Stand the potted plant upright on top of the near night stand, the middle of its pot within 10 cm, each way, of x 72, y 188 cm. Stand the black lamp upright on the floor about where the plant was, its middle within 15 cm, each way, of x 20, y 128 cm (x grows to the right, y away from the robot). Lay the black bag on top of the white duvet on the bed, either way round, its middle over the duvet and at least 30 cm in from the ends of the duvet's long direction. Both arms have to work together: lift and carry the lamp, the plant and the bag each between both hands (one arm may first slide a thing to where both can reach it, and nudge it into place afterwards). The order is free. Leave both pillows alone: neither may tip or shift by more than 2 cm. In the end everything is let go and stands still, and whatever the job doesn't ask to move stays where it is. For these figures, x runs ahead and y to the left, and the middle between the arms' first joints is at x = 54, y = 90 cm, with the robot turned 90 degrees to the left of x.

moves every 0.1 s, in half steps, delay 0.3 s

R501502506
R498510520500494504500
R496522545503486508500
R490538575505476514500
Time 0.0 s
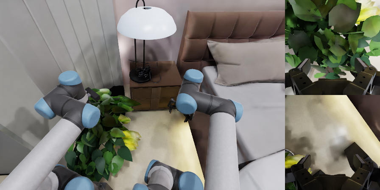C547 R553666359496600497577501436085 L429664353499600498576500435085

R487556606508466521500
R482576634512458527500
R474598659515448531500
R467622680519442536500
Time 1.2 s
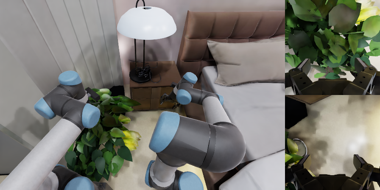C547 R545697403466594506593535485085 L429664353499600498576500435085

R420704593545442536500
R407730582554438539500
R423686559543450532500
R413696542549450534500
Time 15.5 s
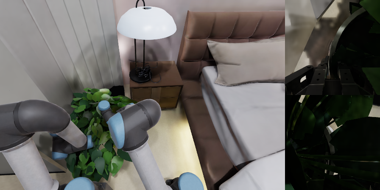C547 R429753392486599503589511545013 L376753366497596527589490545013

R504496498 L500498500
R504494498 L500496498
R504492498 L500496498
R504492500500500500493 L500496498
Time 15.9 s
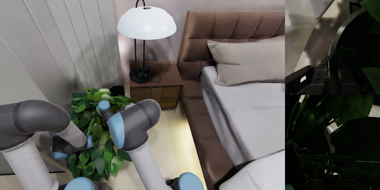C547 R429753392486599503589511545013 L376753366497596527589490545015

R504490500500500500473 L500496500500500500483
R502490502500500500473 L500496500500500500483
R502490502500500500473 L500496500500500500483
R502490502500500500485
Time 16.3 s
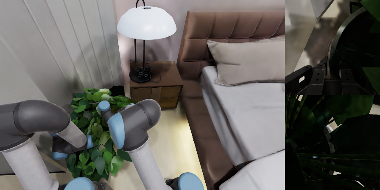C547 R429753392486599503589511545027 L376753366497596527589490545017

R502490504502500500487 L500498500500500500487
R500490504502500500487 L500498500502500500487
R501492506502500502487 L498496502502500500487
R499492506 L498496502
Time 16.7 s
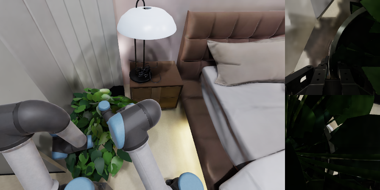C547 R429753391486599502589511545013 L376753365497596526589490545013

R499492506 L498496502
R499492508 L498498502
R499492508 L498498502
R499492508
R499494506
R499496506
R498496504
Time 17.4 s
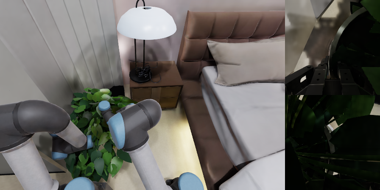C547 R430752391486599503588511545013 L376752366497596527589490545013

R498496504
R498496504
R498496504
R500496504
R500484504 L500486498
R500470504 L500474498
R500452504 L500456498
R500440504 L500442498
R500436504 L500440498
R498438504 L500440498
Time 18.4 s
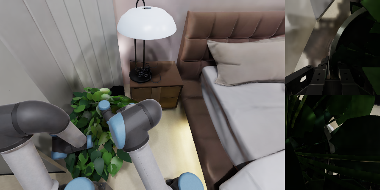C547 R429750391486599503588512545013 L376750366497596527589490545013

R499452506 L500456500
R499466506 L498470500
R499480506 L498484500
R499488506 L498492500
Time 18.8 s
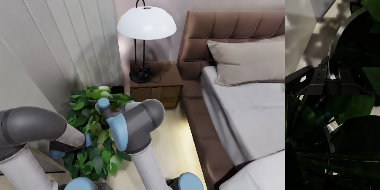C547 R430744391486599503588512545013 L376744366498596527589490545013

R499492506 L498496500
R499494506
R499494506
R499494506
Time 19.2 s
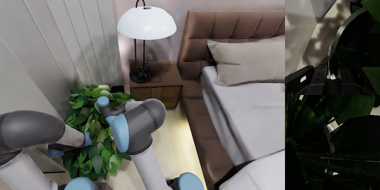C547 R430742391486599503588512545013 L376742366498596527589490545013

R509494511 L508500505
R521494516 L521498512
R532494519 L530498517
R530496517500502500490 L529498516
R534496519 L532500517500502502490
R536496519 L534500517
R540496521502504500490 L538500519
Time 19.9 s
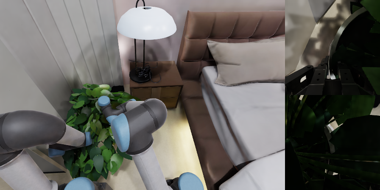C547 R431741392486599503588512545013 L378741367498596527589490545013

R544496522 L542498520
R546496522 L544498520500502500490
R540496521 L538498519
R540496521 L538498519
